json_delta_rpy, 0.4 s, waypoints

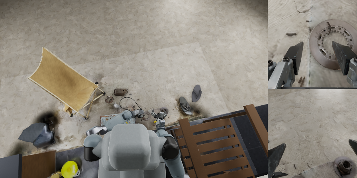R 302 -266 271, 84 -8 -54, -11 -99 -3, 101. L 298 -140 43, 17 -62 -76, -96 -27 0, 47. Camera 65 -17 1612, 31 -1 -95, -3 -100 0

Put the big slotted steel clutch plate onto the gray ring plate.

{"right": {"position": {"x": 0.0, "y": 0.1, "z": 0.0}, "rotation": {"roll": 0.0, "pitch": 0.0, "yaw": 0.1}}, "left": {"position": {"x": 2.0, "y": -7.8, "z": -14.3}, "rotation": {"roll": 0.1, "pitch": -0.1, "yaw": 0.0}, "grip": 0.47}}
